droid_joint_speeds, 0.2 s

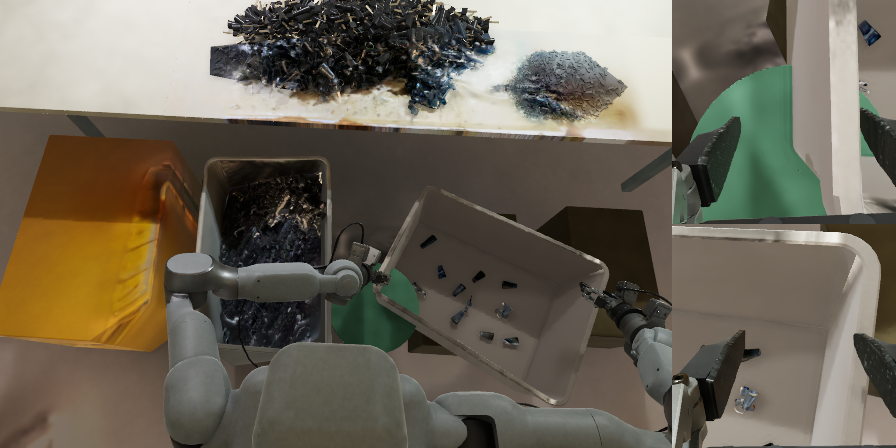R joints -77 -10 -17 71 117 1 -27, 368 -712 -149, 60 -2 -80, -23 -96 -15, 71. L joints 8 -68 65 -99 -113 17 -54, 398 -105 -224, 28 -33 -90, -37 -91 21, 72. Camera 61 -3 1087, 35 2 -94, 6 -100 0

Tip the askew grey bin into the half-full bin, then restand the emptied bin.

[-0.02, 0.00, -0.06, -0.02, 0.03, 0.05, -0.05, 0.30, -0.02, -0.05, -0.04, 0.09, -0.09, 0.11, 0.03, 0.30]
